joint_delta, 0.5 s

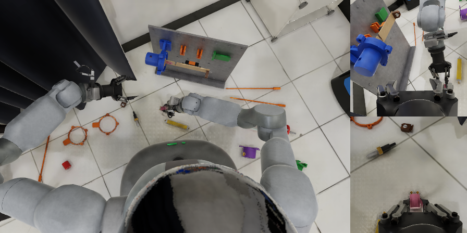R joints -18 72 -66 60 35 -21 -13, 405 69 18, 15 49 -86, 97 -25 3, 22. L joints 14 -22 50 -90 -20 -19 34, 444 174 292, 24 -75 -62, -92 3 -39, 71. Camera 123 19 1268, 18 -1 -98, -6 -100 0

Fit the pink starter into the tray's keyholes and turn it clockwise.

R510434540635549419541478 L500500500500500500500499
